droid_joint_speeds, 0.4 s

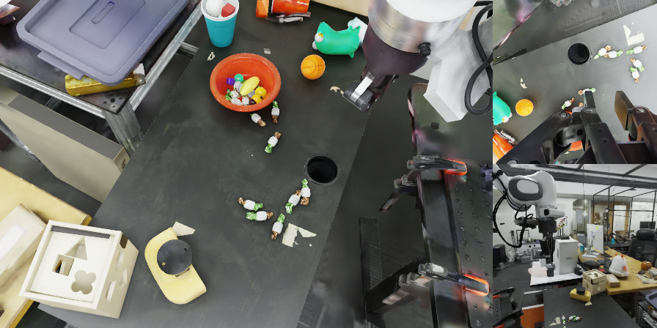R joints -16 -24 4 -159 -10 134 33, 347 -107 402, -5 -14 -99, 64 75 -14, 26. Camera 503 243 868, 2 -45 -89, -100 -7 1

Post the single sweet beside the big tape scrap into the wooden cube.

[-0.06, 0.48, 0.11, 0.06, 0.03, 0.39, 0.61, 0.70]
